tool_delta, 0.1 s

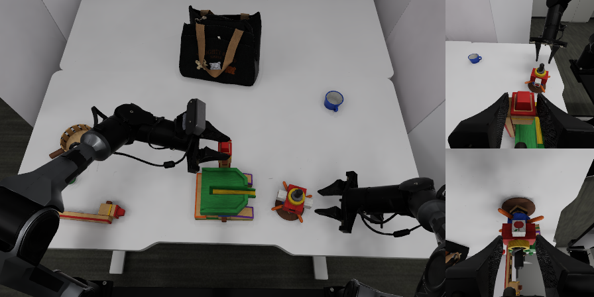R 251 741 219, -61 77 19, -29 0 -96, 45. L 3 621 311, 87 49 0, 0 0 -100, 38. Camera 848, 0 90 45, 100 0 0

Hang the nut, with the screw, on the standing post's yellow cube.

R500500500500500500499 L495502460500497501507
